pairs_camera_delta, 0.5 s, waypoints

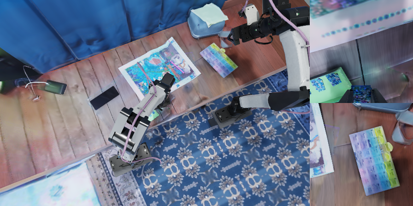R 370 -301 728, -18 -20 96, 93 -37 10, 90. L 20 12 902, -1 28 96, 96 -26 8, 14. Camera 931, 1 -27 -96

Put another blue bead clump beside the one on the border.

R: position x=+0 y=+0 z=+0 | L: position x=+66 y=-83 z=+16 rotation rx=-0.4 ry=+13.2 rz=+46.7 grip=-4
